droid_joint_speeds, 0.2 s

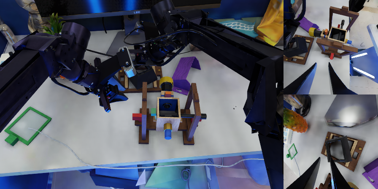R joints 12 133 120 -44 -19 15, 560 -131 107, 41 42 -81, 11 -91 -41, 25. L joints -31 136 132 -60 33 53, 433 -54 139, -1 -67 -75, -100 0 1, 30. Camera 71 -12 607, 59 -15 -80, -25 -97 0

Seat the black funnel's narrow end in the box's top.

[0.00, 0.01, -0.05, 0.08, -0.02, -0.18, 0.72, 0.00, 0.00, 0.00, 0.00, 0.00, 0.00, 0.65]
